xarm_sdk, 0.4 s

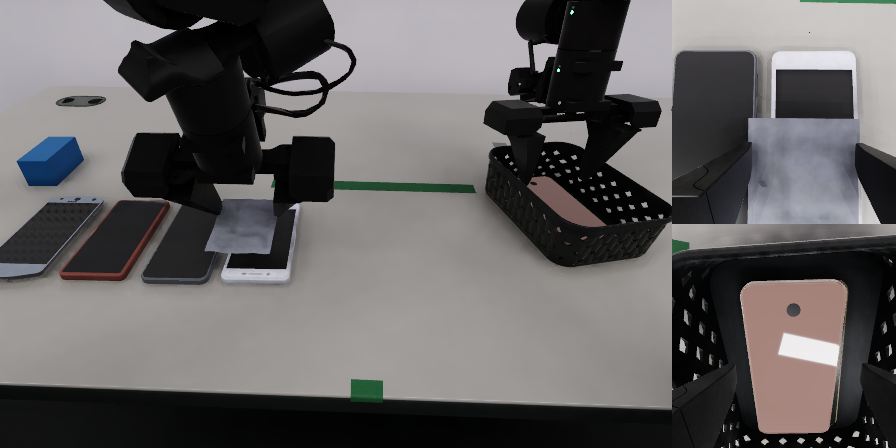R 357 -257 52, -14 -3 -99, 16 -99 1, 79. L 264 111 55, 41 1 -91, 0 -100 -1, 63. Camera -100 10 302, 81 1 -59, 2 -100 1
right.set_servo_cartesian([356.8, -257.2, 51.9, 179.6, 8.2, 9.3])
right.set_gripper_position(840)
left.set_servo_cartesian([263.6, 111.3, 54.8, -179.5, -24.4, -0.1])
left.set_gripper_position(666)

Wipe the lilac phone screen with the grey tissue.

right.set_servo_cartesian([357.0, -257.3, 52.0, 179.5, 8.2, 9.3])
right.set_gripper_position(850)
left.set_servo_cartesian([303.1, 152.8, 54.6, -179.5, -23.4, -0.5])
left.set_gripper_position(616)
